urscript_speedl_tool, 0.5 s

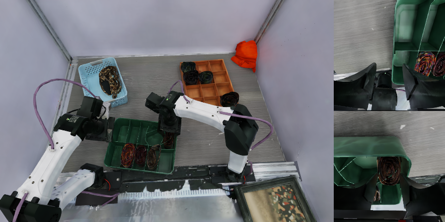R 16 787 287, 2 100 7, 99 -1 -12, 50. L -266 744 255, 4 95 32, 99 -1 -11, 54. Camera 873, 1 89 46, 100 -1 0

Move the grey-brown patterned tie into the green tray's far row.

speedl(in_tool([-0.079, -0.050, -0.043, 0.01, 0.01, -0.01]), a=5) # right
rq_move(109) # right
speedl(in_tool([0.000, 0.000, 0.000, 0.00, 0.00, 0.00]), a=5) # left
rq_move(94) # left
